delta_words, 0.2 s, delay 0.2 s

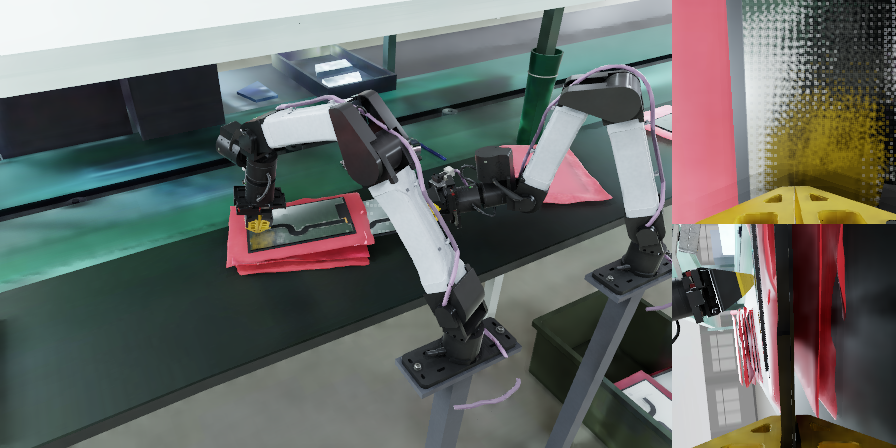R 175 628 924, -97 22 -3, 22 97 0, 3. L -168 643 881, -16 98 12, 97 13 21, 0. Camera 693, 0 59 81, 100 0 0

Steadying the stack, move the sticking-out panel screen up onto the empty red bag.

R right 73 down 3 near 1 ccw 1 tipright 4 close 3 L right 7 down 13 near 2 tipnear 1 tipright 2
